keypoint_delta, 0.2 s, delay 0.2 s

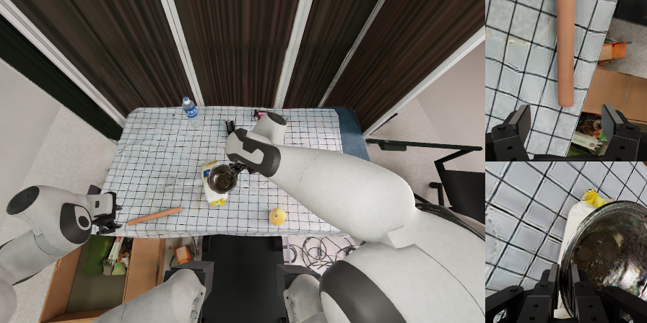R -41 726 274, -42 88 -20, -77 -47 -43, 9. L -508 720 83, 0 100 0, 27 0 -96, 60. Camera 874, -2 91 41, 100 2 0

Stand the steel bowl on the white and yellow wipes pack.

R433531522505498489520508495 L500500500501500500501500501
